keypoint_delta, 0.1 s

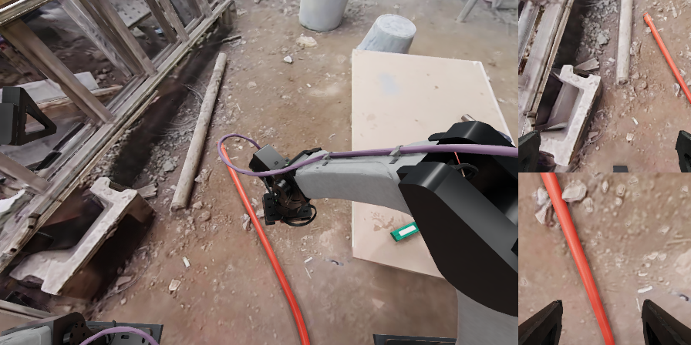R 51 593 220, -4 100 8, 99 3 13, 52. L -347 253 225, 0 88 47, 100 1 -3, 90. Camera 553, -1 86 51, 100 2 0

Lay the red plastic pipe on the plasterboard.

R480533503494499513500497530 L500500500
